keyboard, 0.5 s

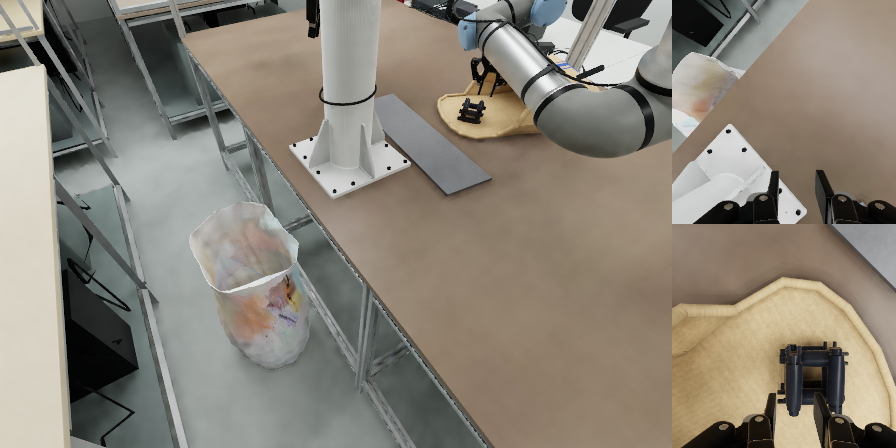R 457 527 1001, 0 100 0, -92 0 40, 33. L -70 370 1058, -21 96 -19, 24 24 94, 33. Camera 634, -1 75 66, 100 2 0

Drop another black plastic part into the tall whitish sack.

R> a1 f24 q1 x1
